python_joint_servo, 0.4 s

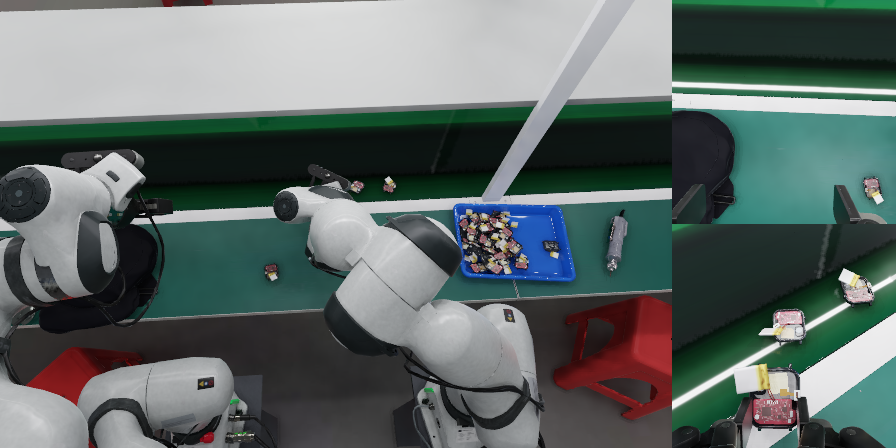R joints 80 36 -46 -124 -32 158 104, 552 -39 63, 51 -36 -78, -56 -83 2, 35. L joints 4 -63 7 -160 4 124 6, 347 371 386, 46 2 -89, 4 -100 0, 90. Camera -99 6 1113, 48 -3 -88, -6 -100 1
right.servo_j([1.390, 0.628, -0.808, -2.170, -0.560, 2.749, 1.813])
right.gripper.move(0.035)
left.servo_j([0.078, -1.100, 0.124, -2.784, 0.070, 2.156, 0.099])
left.gripper.move(0.090)

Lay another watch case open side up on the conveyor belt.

right.servo_j([0.886, 0.612, -0.392, -1.979, -0.336, 2.778, 1.268])
right.gripper.move(0.020)
